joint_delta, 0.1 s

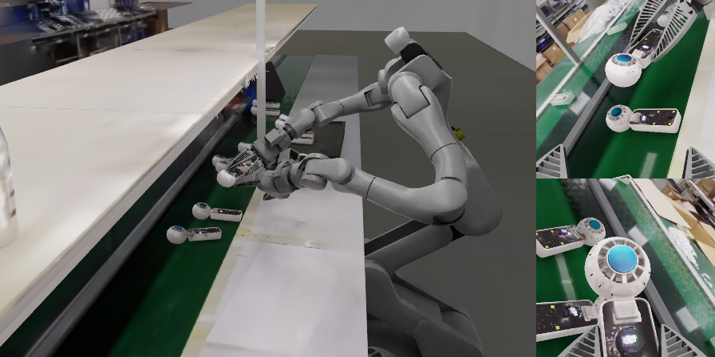R joints -58 -72 -15 -131 17 -21 13, 545 -118 141, 70 54 -47, 70 -38 60, 47. L joints 87 44 -22 -140 -4 14 -44, 444 134 182, 62 -65 -44, -76 -37 -53, 98. Camera 175 1777 828, 12 -93 -34, -99 -13 0

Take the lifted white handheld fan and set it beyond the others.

R543516431520404588522494 L362600572578486449443501
